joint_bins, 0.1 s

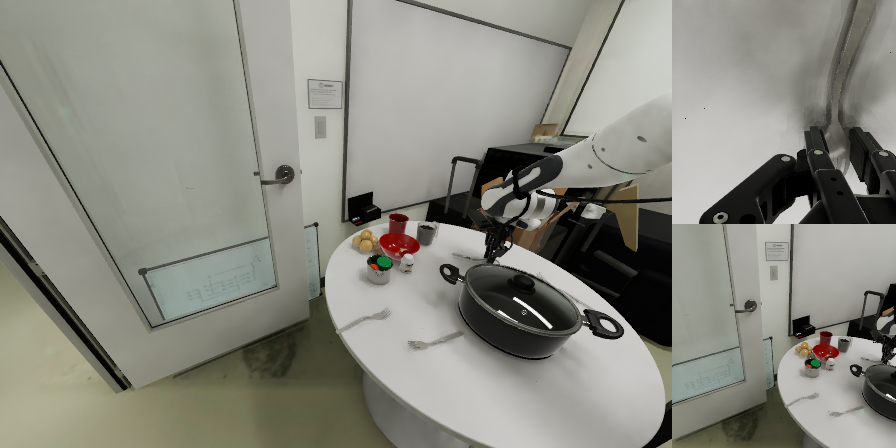R joints 8 85 -38 -70 59 136 94, 644 -238 24, 0 1 -100, 66 -75 -1, 23. Camera 410 657 537, 72 -51 -47, -57 -82 1

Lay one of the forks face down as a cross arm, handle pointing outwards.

128 128 128 128 128 128 128 0
